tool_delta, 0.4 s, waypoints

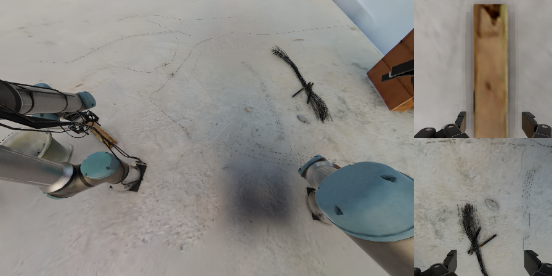R 644 326 407, 4 87 48, -99 -2 11, 88. L -741 697 477, 0 100 0, -59 0 -81, 75. Camera 747, -3 87 50, 100 3 0

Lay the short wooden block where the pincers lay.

L507497536500500500501
